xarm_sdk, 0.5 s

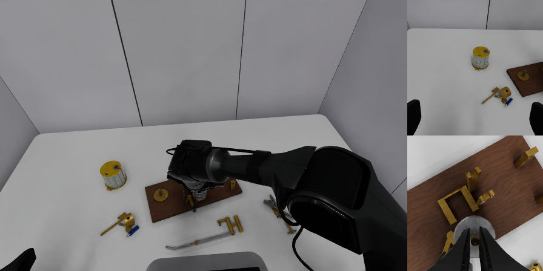R 351 -19 86, 41 -11 -91, -25 -97 1, 7. L 109 293 272, 88 -5 -47, -4 -100 2, 100. Camera -36 -13 635, 73 -4 -69, -7 -100 -1
right.set_servo_cartesian([351.1, -19.4, 86.1, 179.4, -25.0, -14.0])
right.set_gripper_position(57)
left.set_servo_cartesian([109.1, 293.3, 271.5, 177.5, -62.0, -0.2])
left.set_gripper_position(850)

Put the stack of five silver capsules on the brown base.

right.set_servo_cartesian([351.1, -17.2, 80.7, 179.3, -25.3, -13.4])
right.set_gripper_position(0)
